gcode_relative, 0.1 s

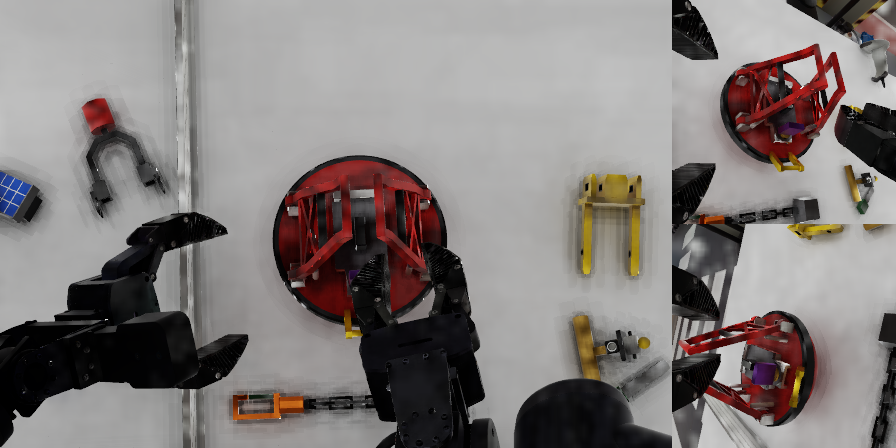R 393 -64 179, 74 -2 -67, -12 98 -16, 31. L 402 90 127, 36 -64 -68, -92 -11 -38, 91. Camera 203 11 1071, 25 -2 -97, -8 -100 0

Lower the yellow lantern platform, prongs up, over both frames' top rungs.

T1 G91 G1 X3.6 Y-4.1 Z4.1 A4.6 B4.8 C-0.5 S46.1
T2 G91 G1 X0.0 Y0.0 Z0.0 A0.0 B0.0 C0.0 S91.1
